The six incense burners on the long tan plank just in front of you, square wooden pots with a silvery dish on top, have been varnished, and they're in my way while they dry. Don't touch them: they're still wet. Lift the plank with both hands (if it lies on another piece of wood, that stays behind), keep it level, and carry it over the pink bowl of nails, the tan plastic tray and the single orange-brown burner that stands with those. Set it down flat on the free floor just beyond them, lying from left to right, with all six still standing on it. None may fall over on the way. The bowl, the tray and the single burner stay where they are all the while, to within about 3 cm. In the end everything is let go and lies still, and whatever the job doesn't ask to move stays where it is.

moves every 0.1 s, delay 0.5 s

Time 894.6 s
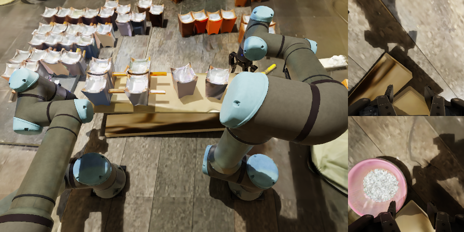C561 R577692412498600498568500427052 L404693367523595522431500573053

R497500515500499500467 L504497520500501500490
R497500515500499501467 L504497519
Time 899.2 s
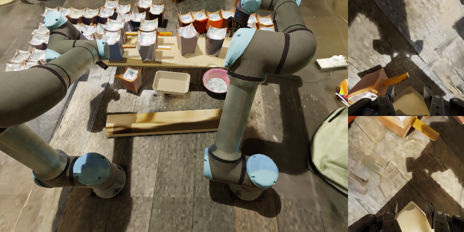C561 R584693477498600497567499425047 L409693435523595521433500574051

R496500514 L506498519
R495500516 L506498519
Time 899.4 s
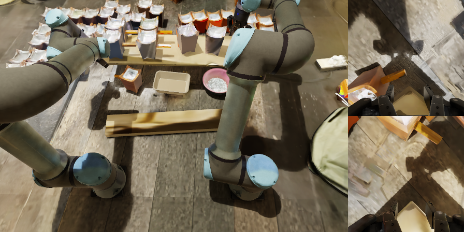C561 R584693480498600497567499425047 L410693438523595521433500574051

R495501516 L505498519
R494501516 L505498519
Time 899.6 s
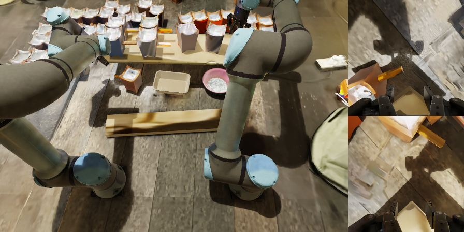C561 R584693483498600497567499425047 L410693441523595521433500574051

R495501516 L505498520
R495500516 L505498519
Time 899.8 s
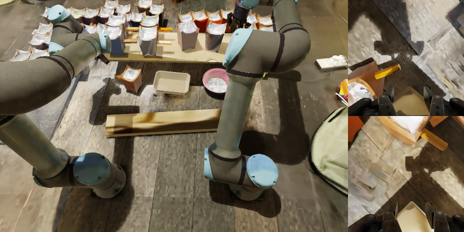C561 R585693486498600497566500425047 L410693444523595521433500574051

R495501514 L505498518
R495503514500500500490 L505500518
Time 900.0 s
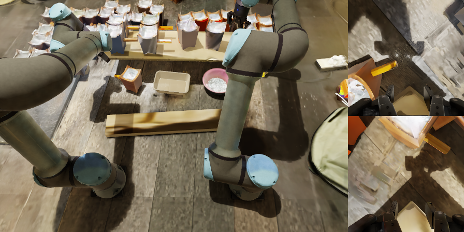C561 R585693489498600497566500425047 L411693447523595521433500574051

R495505515 L505502518
R495507516 L505504519
